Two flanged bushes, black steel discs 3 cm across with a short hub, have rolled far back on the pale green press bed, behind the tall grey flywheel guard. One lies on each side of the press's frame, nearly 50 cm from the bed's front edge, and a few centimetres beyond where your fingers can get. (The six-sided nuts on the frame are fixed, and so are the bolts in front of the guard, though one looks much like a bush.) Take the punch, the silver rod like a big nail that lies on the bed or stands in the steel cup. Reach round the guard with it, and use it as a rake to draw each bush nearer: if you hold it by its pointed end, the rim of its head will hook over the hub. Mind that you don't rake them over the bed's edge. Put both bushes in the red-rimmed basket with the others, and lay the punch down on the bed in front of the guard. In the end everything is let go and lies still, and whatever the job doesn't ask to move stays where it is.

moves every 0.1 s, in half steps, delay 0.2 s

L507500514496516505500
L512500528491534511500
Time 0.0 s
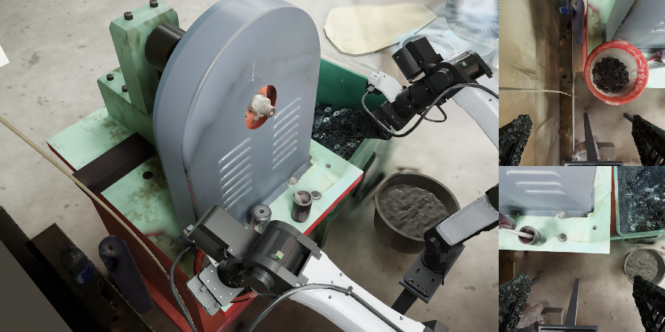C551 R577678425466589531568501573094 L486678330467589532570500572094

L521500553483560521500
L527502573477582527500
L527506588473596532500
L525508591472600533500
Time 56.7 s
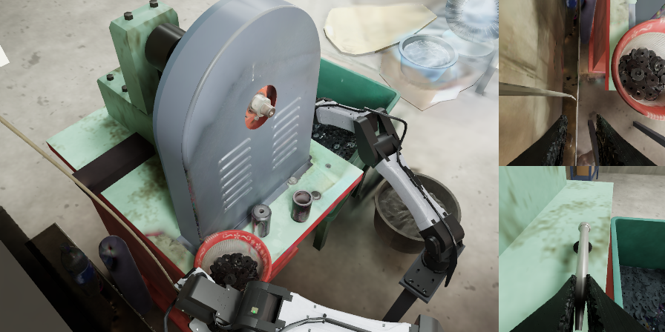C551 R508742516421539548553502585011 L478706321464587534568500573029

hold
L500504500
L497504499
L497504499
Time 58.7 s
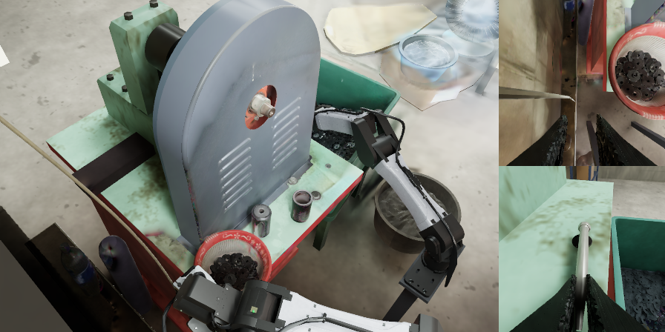C551 R509746515420536549553500585011 L478705322464587535568499573029

R543502471492500496490
R545504470492500496490
R545504467492500496490
R547504466494500494490
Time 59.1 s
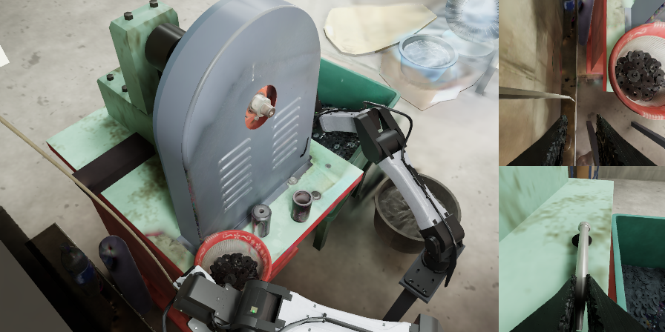C551 R512746512420536549553501585011 L478705322464587535568499573029

R549504465494500494490
R549504465494500494490
R549506465495500496490
R548506463495498496490
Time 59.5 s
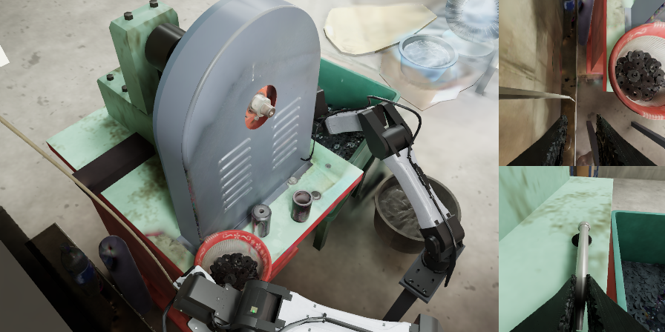C551 R518746507420536549553501585011 L478705322464587535568499573029

R548506463495498496490
R548506463494498494490
R548506461494498494490
R542486465494500494490
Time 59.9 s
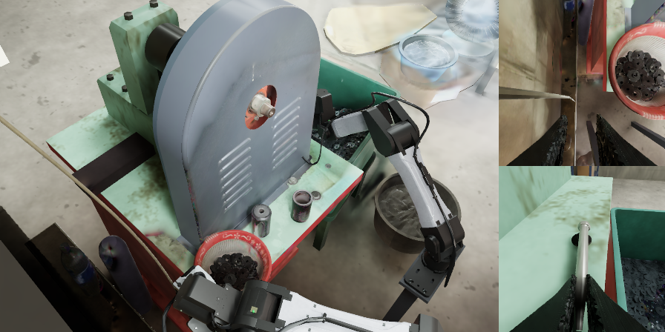C551 R523746504420535549553502585011 L478705322464587535568499573029

R534464472496500493490
R530438492496498493490
R531412510
R533404521
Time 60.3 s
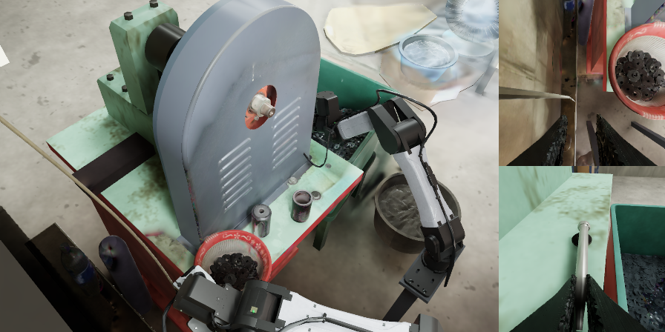C551 R526746500421538548553504585011 L478705322464587535568499573029

R529398529
R520412516508496502490
R510430501506496501490
R503442491506494501490
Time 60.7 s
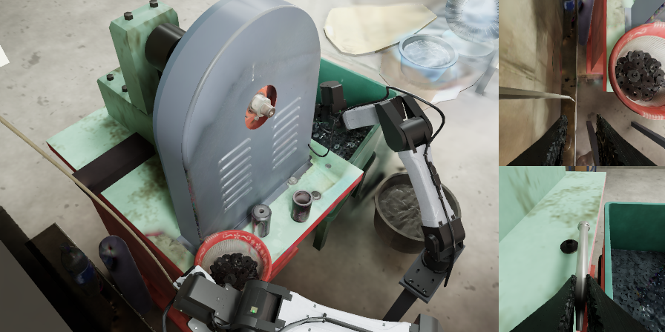C551 R531740506422540548554505584011 L478705322464587535568499573029

R502444492506494501490
R500438493508494502490
R500436493509494503490
R499438496509496503490
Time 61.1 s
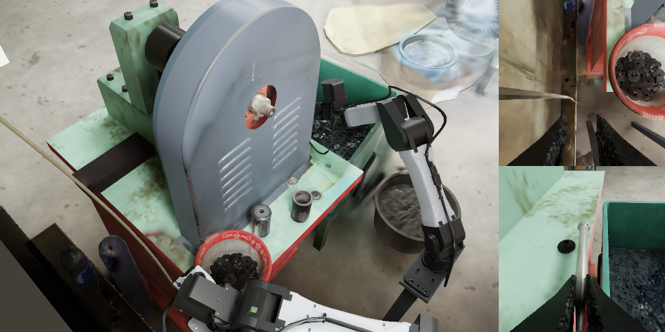C551 R531740505422542547554506584011 L478705322464587535568499573029

R501450497509498503490
R502478499
R503506498
R503522498
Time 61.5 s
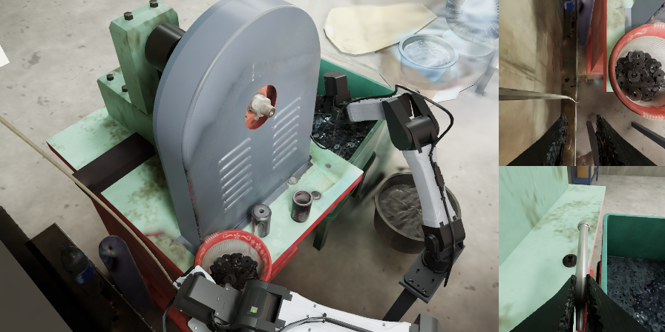C551 R531730505420537548552502585011 L478705322464587535568499573029

R503524498
R503522498
R504520499
R503516501
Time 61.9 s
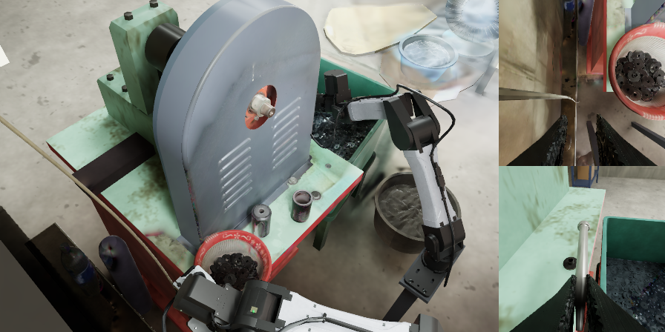C551 R531730504420538547552502585011 L478705322464587535568499573029

R501514502
R501512502
R501510502
R502510503
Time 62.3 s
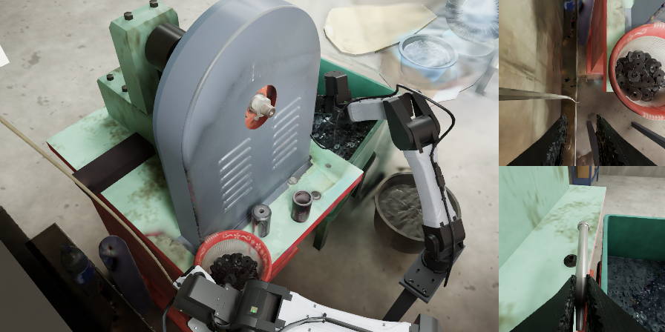C551 R531731504421538547552503585011 L478705322464587535568499573029

R501510502
R501508504
R501508502
R501508502
R501508502
R499508503
R499506503
hold
R501498502
R499494503
R501496502
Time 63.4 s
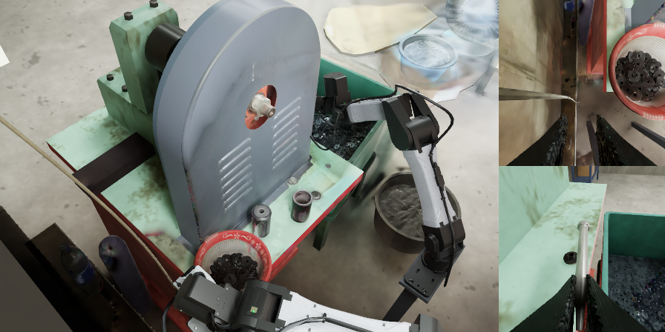C551 R531733504421539547552503585011 L478705322464587535568499573029

R501496502
R501496502
R522484490498500497490
R544470480496498493490
R575454457492496488490
R592422436494494487490
